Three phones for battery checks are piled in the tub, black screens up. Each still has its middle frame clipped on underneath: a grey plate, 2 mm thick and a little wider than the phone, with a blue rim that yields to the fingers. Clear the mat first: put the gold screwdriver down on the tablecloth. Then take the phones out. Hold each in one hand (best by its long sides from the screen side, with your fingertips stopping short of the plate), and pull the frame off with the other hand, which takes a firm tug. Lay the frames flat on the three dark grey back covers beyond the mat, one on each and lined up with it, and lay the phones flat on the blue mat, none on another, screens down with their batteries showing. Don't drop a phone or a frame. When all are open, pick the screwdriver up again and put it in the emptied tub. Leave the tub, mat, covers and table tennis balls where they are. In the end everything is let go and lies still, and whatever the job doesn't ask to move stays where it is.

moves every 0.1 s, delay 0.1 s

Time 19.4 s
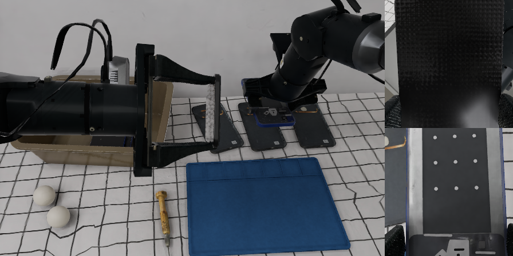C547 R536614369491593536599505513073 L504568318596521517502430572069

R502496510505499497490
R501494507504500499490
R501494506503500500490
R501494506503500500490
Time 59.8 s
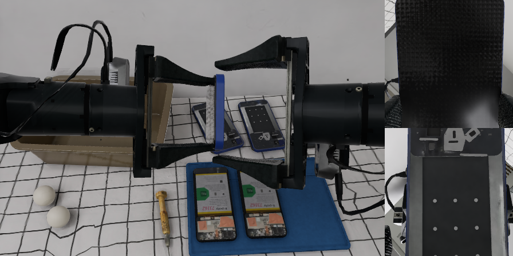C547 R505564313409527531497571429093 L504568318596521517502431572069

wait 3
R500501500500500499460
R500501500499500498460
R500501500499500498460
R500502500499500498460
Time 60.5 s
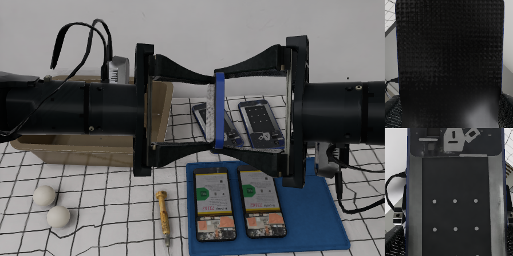C547 R505564313409527531497570429074 L504568318596520517502431572069

R507503500500500499460
R513503500500500499460
R522504499
R532505500500499498490
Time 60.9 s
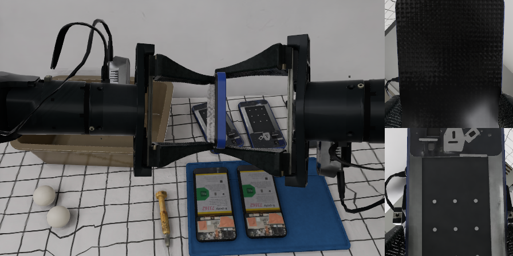C547 R506563313408527529498570429074 L504568317597520516502431573069

R542518514504497489490
R548532529508496479490 L496501505
R548545541513491470490 L497502505
R543548541514485466490 L499502503
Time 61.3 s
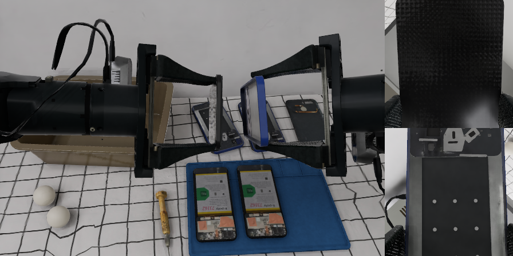C547 R518570320412539529510573433074 L504567317597520516503431572069

R542550542515483464490
R543552544515483463490
R544552545515483463490
R545552547515483463490
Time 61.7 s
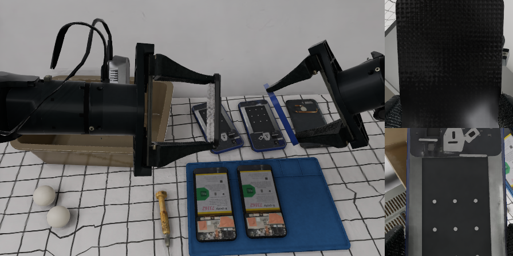C547 R533589337431569522555569454074 L504567318597520517502431572069

R546551548515484463490
R547550551516485463490
R547549552517485463490
R546548553518484462490
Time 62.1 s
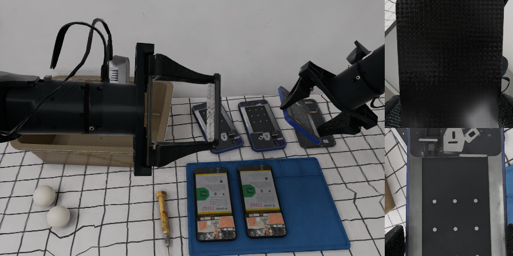C547 R546605352456586525582550473074 L504567318597520517502430572069

R545546552517484463490
R544543552517484464490
R536539544514487470490
R528536536512490477490
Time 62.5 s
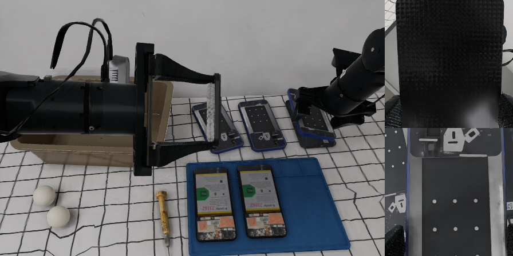C547 R560623368486593535599516496074 L504567318597520517502430572069

R517530524508494486490
R509525517506498493490
R504517511504499498490
R502513507
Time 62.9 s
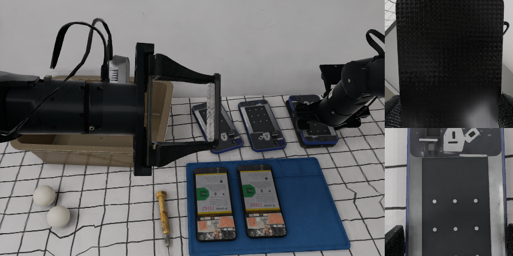C547 R565635375498591541600500504074 L504567318597520517502430572069

R501506504
R501501503
R501499501
R501498501
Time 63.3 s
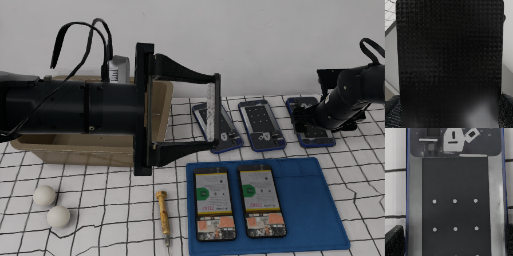C547 R565637377498591542600501504074 L504567318597520517502430572069

R501498501
R502498501
R501498500
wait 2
R501498500
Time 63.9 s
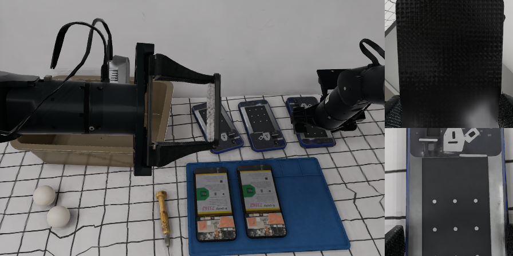C547 R565638377498590543600501504074 L504567318597520517502431572069

R501498501
R500498501
R500498501
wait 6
R500499500500500500514
R500499500500500500513
R500499500500500500510
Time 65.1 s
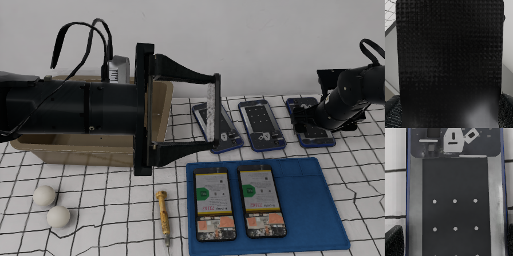C547 R565637377498590543600500505085 L504567318597520517502431572069

hold
hold
hold
R500492497
R500484495
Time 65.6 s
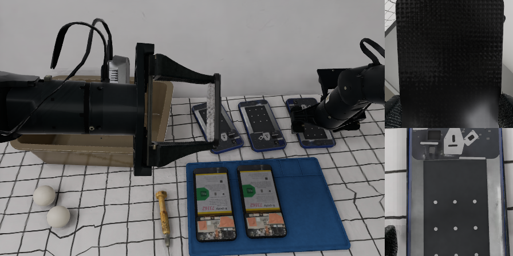C547 R565636377498590543600500505085 L504567318597520517502431572069

R494467482497503505500
R487455469493506511500
R474451455488510523500
R463451446484513532500
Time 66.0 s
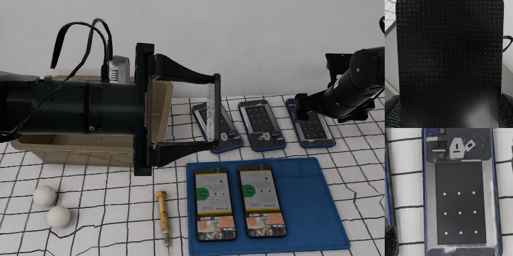C547 R563624372493590543600507501085 L504567318597520517502431572069

R457454441482515537500
R456454440481516539500
R456453441481516539500
R455451442480517540500
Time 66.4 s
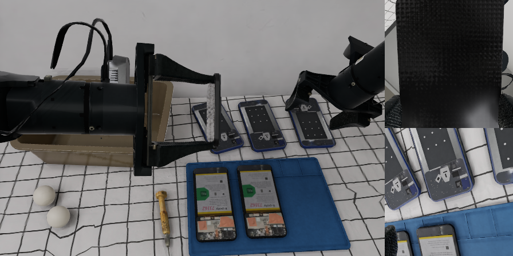C547 R549606355464588532589543482085 L504567318597520517502431572069

R455450442480517540500
R455449443481516540500
R455449444481516540500
R456447445481516540500
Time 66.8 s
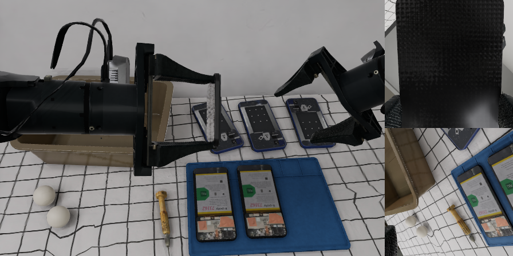C547 R534586335433569528553571453085 L504567318597520517502431572069

R456447445481515540500
R456447446482515540500
R455457457485511534500
R456466469487509528500
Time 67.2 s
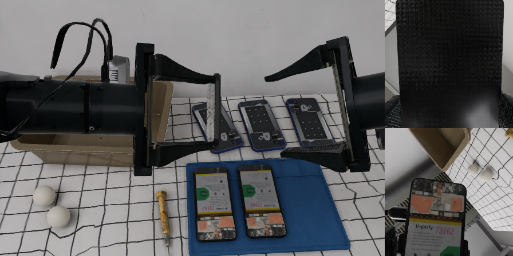C547 R521571318415545529517575436085 L504567318597520517502431572069

R460481487491505518500
R463492497494502511500
R471499501496500506500
R478503504497500503500
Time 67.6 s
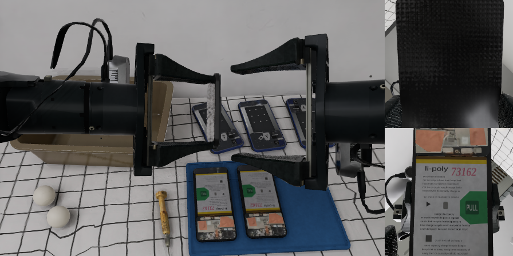C547 R507564312410530531500571430085 L504567318597520517502431572069

R486502505
R492501504
R496501504
R497501503
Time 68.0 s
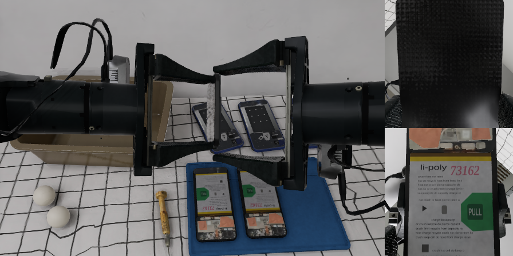C547 R505564312410530531499571430085 L504567318597520517502431572069

R497501503
R497501503
R498501502
hold
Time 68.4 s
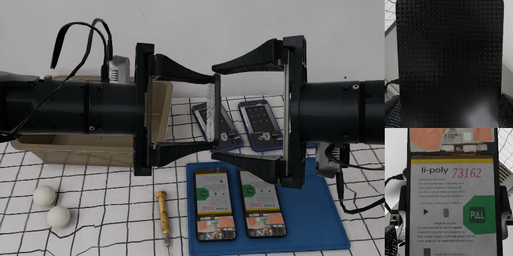C547 R504564313410529531498570429085 L504567318597520517502431572069

hold
hold
hold
R499500499500499501460
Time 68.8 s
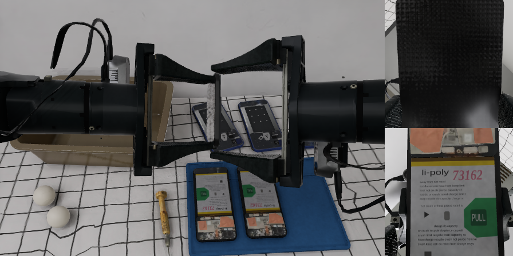C547 R504564314410529531498570429085 L504568318597520517502431572069

R499499499500499501460
R499499499500499501460
R499500498499499500460
R499500498499499500460
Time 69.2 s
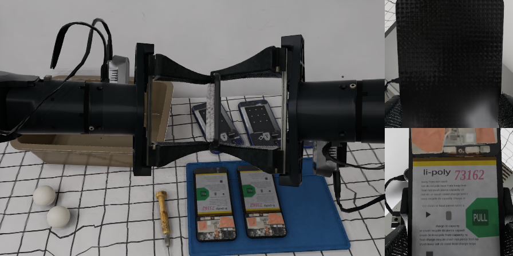C547 R504564314409529531498570429069 L504568318596520517502430572069

R499500498499499500460
hold
hold
L500500499500500500525
L500500499501500500525
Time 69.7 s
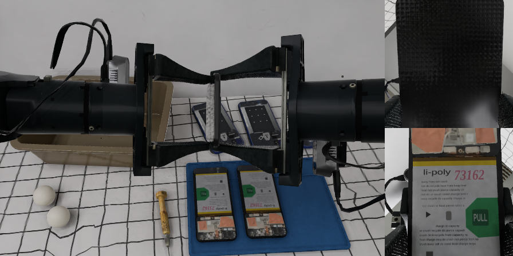C547 R504564314409529531498570429069 L504568318596521517502431572073

L500500500501500500520
R501499502
R501498503
R501499503
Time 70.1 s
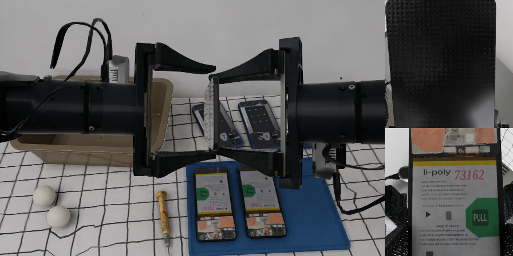C547 R504564313409529529499569428069 L504568318596520517502430572093

R501498503
R501499502 L493498497500498501500
R501499502 L485496495500496503500
R508499502 L474504495503496514500
R516500502 L466516495505497525500
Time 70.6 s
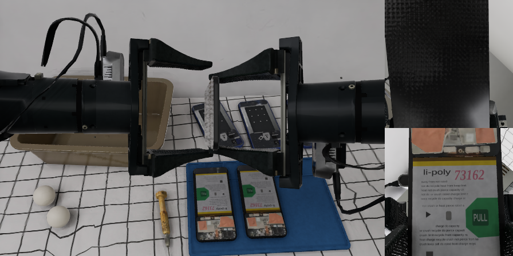C547 R504564313409529529499569428069 L501565317596522519503428569093

R530512502505496492490 L470534499508502535500
R540525500508491483490 L477545504511506540500
R543541498512486473490 L481551508513509542500
R541551500514484466490 L483554509514510543500
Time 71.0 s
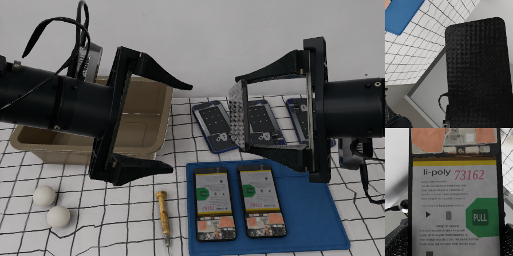C547 R516571316413540528513574434069 L493576316581556518536429560093

R538556503516482463490 L483555510514511544500
R538558506516482462490 L483553511514510544500
R537558507516482462490 L483552512515510544500
R537557510517483461490 L482550513515510543500
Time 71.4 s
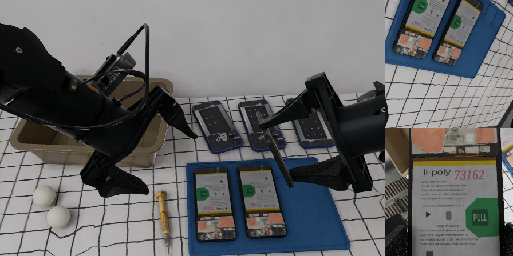C547 R528589317431569521555569454069 L488593317548586517575450542093

R536557512518484461490 L483546515516510541500
R535557512518484461490 L484543515516510539500
R534559511517484461490 L487535514514508533500
R534558512517484461490 L489528512512507527500
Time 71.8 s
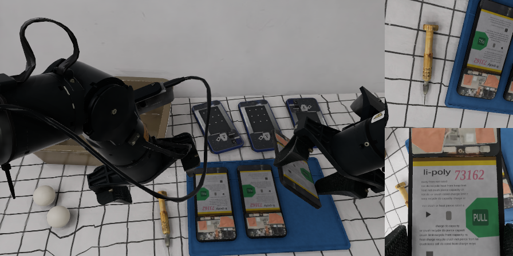C547 R537604320456586526584549477069 L484607319513596525594480528093

R533556512517485463490 L491521509509505520500
R531553512517485465490 L493516506506504514500
R523548510514488473490 L495510504504502509500
R515543508511490481490 L496507502502501505500
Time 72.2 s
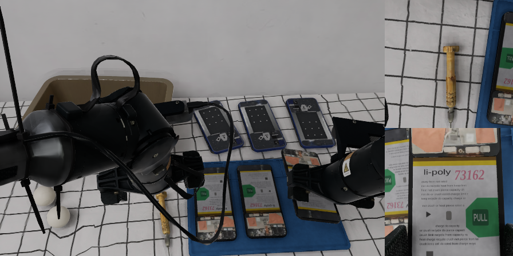C547 R549623324490592537599512498069 L482612321495594533598498521093

R506536504507494491490 L496505501501500503500
R501532501503496497490 L497504500
R498526498 L497505500
R498521496 L497505500
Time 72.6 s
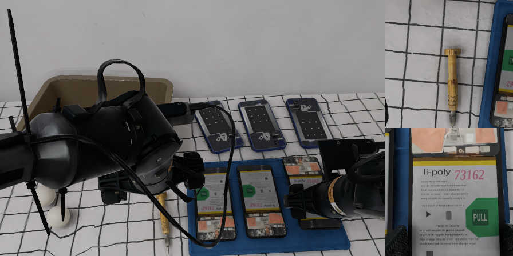C547 R552634327499589545600499504069 L482613321494594534598499520093

R499513495 L497504500
R500508495 L498502500
R501505494
R501505494
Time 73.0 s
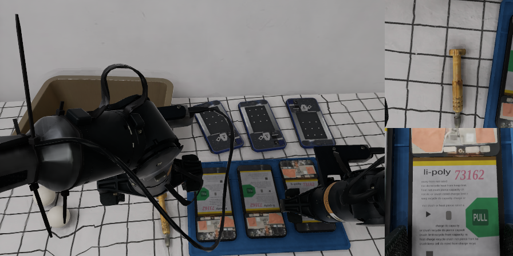C547 R551637327498589545600500505069 L481614321492594534598501520093

R501505494
R502505494
R501504494
R501503496
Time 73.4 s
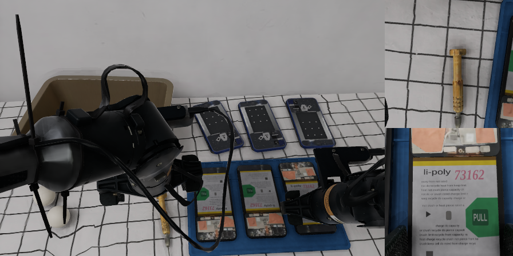C547 R551638326498590544600499506069 L481614321492594534598501520093

R501501498
hold
hold
hold
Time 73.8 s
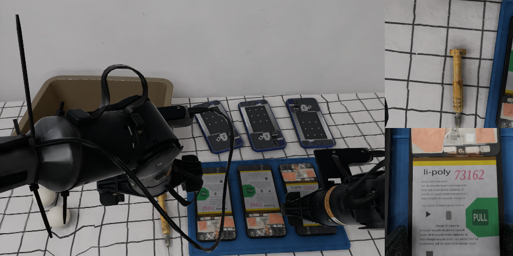C547 R551638326498590545600500506069 L481614321492594534598501520093

hold
R500501499500500500516 L502509500500500500460
R500501499500500500516 L503517501500500500460
R500493497500500500513 L504536502500500500467
R499484498 L506551504500500500486
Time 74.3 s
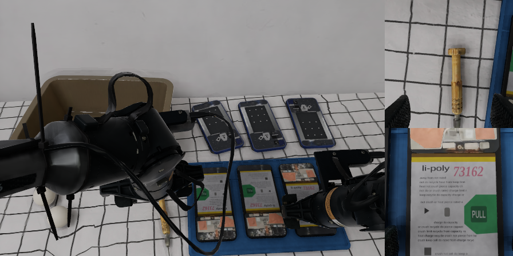C547 R551639325498590544600499506083 L481618321492594534598501520054

R506466492 L506552504500500500495
R514452486 L505546503
R530452478 L504531502
R543459471 L503521502
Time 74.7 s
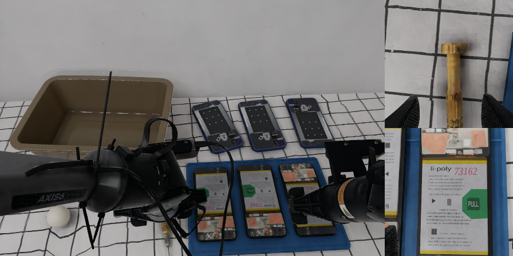C547 R554625322496589546600501507084 L482636322491594533598502520045

R544469472 L501510501
R537475476 L500504501
R525482484
R516487490
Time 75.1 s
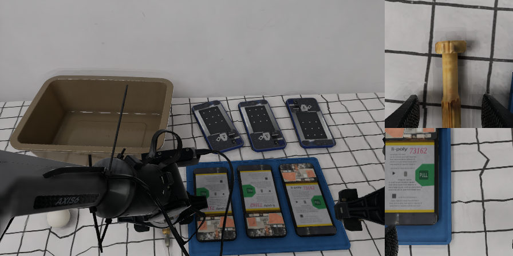C547 R567617314497590544600500506084 L483638322492594534598501520045

R509492494
R505495497
R502497499
R501497500
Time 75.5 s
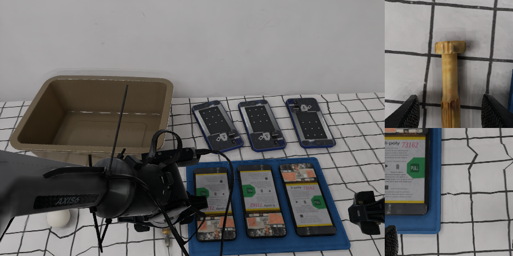C547 R569615312497590544600500507084 L483638322492594534598501520045

R501497500
R501497500
R501497501
R501498501
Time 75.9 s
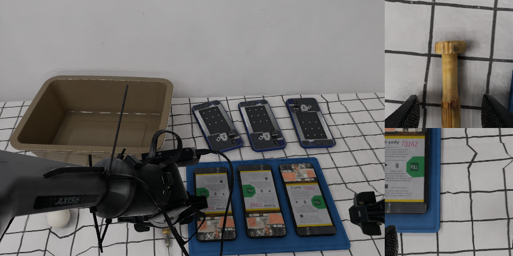C547 R570615312497590544600500507084 L483638322492594534598501520045

R500498502
R500498502
R500498502
R500498502
R500499502
R500499501
hold
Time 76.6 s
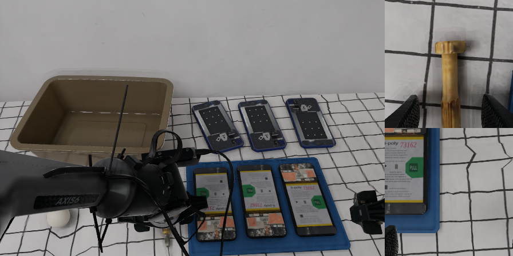C547 R570615312497590544600500506084 L483638322492594534598501520045

hold
L500500500500500500460
L500500500500500500460
L500500500500500500470
L500500500500500500487
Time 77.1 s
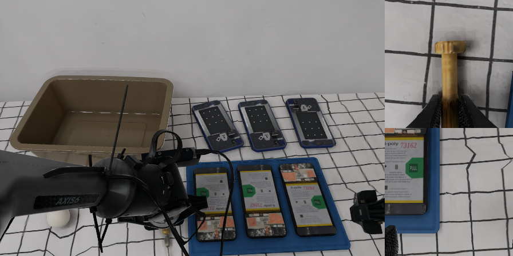C547 R570615312497590544600500506084 L483638322492594534598501520013

L500500500500500500487
L500500500500500500487
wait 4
L500492500
L500484500
L500463502
L499443505
L496427513
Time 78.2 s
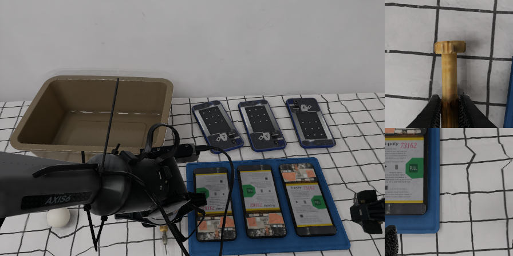C547 R570615312497590544600500506084 L483630323491594534598502519013

L491422519
L479434533
L470448544
L462469555
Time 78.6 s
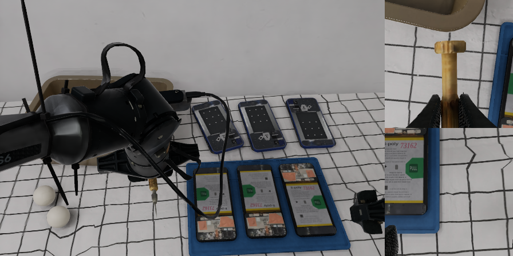C547 R570615312497590544600500506084 L476609333491594534598502521013

L460484561
L460495564
L460498564
L460498565
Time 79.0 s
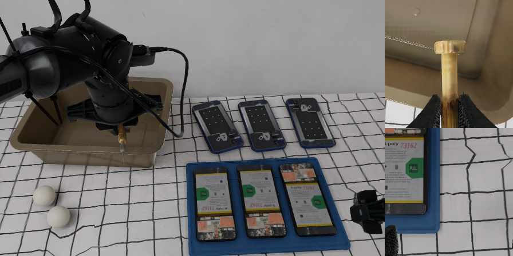C547 R570615312497590544600500506084 L461607354491594533598502521013

L461499565
L469520555
L478540543
L490553528
